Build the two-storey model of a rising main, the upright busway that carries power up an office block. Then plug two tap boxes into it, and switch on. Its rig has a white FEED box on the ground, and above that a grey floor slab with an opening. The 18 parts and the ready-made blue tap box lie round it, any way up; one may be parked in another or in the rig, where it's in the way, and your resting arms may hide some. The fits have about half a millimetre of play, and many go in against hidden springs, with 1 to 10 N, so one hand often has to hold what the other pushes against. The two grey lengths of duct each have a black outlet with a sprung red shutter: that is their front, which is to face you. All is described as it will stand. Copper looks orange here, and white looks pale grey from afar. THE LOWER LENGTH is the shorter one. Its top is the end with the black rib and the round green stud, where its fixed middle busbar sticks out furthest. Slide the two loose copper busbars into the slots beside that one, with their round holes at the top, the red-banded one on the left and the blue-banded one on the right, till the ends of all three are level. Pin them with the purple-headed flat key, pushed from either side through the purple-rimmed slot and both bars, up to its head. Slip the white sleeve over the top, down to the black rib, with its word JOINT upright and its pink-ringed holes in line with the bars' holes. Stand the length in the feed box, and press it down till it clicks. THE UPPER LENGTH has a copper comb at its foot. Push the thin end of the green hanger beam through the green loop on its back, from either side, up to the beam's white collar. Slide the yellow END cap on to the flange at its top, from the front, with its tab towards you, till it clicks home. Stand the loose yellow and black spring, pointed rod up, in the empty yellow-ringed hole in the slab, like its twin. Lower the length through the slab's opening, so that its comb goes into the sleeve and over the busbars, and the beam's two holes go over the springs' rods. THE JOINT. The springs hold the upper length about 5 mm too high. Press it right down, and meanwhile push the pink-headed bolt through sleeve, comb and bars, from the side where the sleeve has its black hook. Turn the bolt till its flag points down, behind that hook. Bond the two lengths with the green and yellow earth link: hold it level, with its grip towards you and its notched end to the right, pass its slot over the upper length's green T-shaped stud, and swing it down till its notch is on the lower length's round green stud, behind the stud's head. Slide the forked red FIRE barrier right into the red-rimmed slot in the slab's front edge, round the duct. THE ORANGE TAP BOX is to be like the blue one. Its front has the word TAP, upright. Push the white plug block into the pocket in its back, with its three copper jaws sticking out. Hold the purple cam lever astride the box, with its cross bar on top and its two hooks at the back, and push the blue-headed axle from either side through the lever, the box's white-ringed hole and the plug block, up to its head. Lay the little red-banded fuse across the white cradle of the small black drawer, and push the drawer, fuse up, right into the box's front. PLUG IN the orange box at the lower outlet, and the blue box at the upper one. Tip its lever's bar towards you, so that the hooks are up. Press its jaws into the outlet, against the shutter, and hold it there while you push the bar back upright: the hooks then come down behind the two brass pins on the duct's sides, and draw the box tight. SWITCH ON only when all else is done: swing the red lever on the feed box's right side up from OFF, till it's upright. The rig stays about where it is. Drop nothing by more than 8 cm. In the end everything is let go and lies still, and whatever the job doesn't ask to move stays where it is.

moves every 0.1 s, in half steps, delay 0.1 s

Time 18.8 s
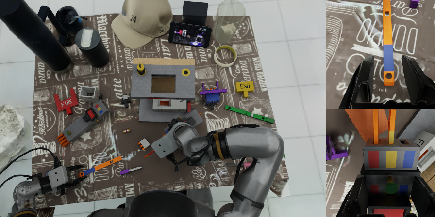C575 R508695288494594533442470576044e550632267 L433713254572561534540503409030e421661210

L518518502
L516516501
L518514500
L516514499
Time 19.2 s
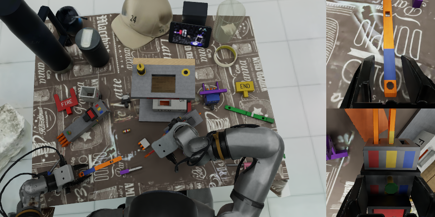C575 R509695288494594533442470576044e550632267 L435716256572561534540503408030e421662210

L516514501
L512512499
L512510499
L512510499
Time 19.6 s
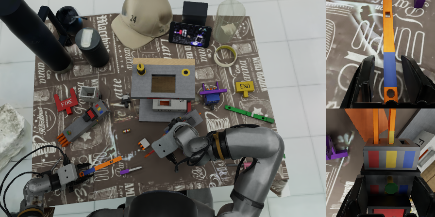C575 R509695288494594533442470576044e550632267 L437717256572561534540503408030e421663210

L510508499
L508506497
L506504497498502498470
L506504497498502498470
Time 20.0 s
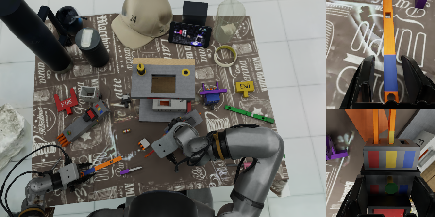C575 R509695288494594533442470576044e550632267 L438718257572561534540503408030e421663210

L504504496498500500485
L502504496498500500487
L504504496498500500487
L502504496498502500487
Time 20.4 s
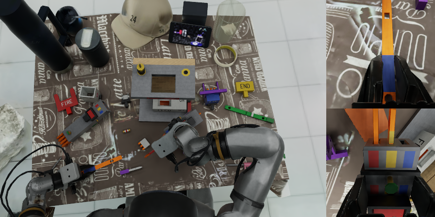C575 R509695288494594533442470576044e550632267 L438718257572560534540503408014e421663210

L501504494
L500502496
L500502496
L500502496
hold
R496484482489500491490 L500480498
R489466463476502480490 L500458498
R489470463475502484490 L509438507491498491490
R492486473481504490490 L518426524486496481490
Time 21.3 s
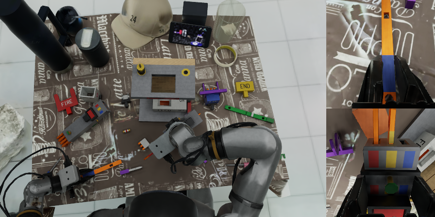C575 R508691286501596527440479577044e547629267 L438715253572563529539497408014e421658211

R499498484488502497490 L542428528465494467490
R497498492 L558430527449492459490
R497500494 L568440526444492457490
R498500496 L570450522444492457490
